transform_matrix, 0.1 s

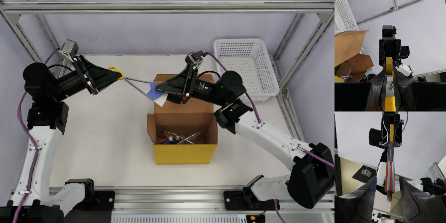R 229 28 415, 20 96 22, 30 15 -94, 39. L 265 149 437, 54 -84 5, -29 -13 95, 8. Camera -167 1 954, 51 1 -86, 0 -100 -1
right matrix: 0.932 0.304 0.199 0.229 -0.252 0.149 0.956 0.028 0.261 -0.941 0.215 0.415; gripper: 0.039
left matrix: 0.788 -0.288 0.544 0.265 0.532 -0.126 -0.837 0.149 0.310 0.949 0.054 0.437; gripper: 0.008

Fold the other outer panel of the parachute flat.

right matrix: 0.936 0.292 0.195 0.228 -0.243 0.137 0.960 0.027 0.254 -0.947 0.199 0.410; gripper: 0.040
left matrix: 0.788 -0.287 0.545 0.265 0.533 -0.125 -0.837 0.149 0.308 0.950 0.054 0.438; gripper: 0.000
